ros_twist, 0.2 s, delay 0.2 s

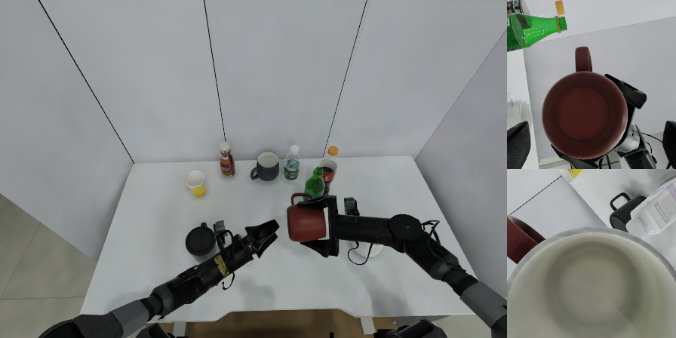R 238 -54 249, 32 88 -36, -64 -8 -76, 93. L 218 29 250, 50 -86 13, -21 2 98, 99. Camera -63 68 844, 63 0 -78, -2 -100 -2

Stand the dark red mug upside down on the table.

right_twist: {linear: {x: 0.000, y: -0.002, z: 0.000}, angular: {x: 0.00, y: 0.00, z: 0.00}}
right_gripper: {position: 0.080}
left_twist: {linear: {x: -0.012, y: -0.034, z: 0.003}, angular: {x: -0.08, y: 0.03, z: -0.12}}
left_gripper: {position: 0.100}
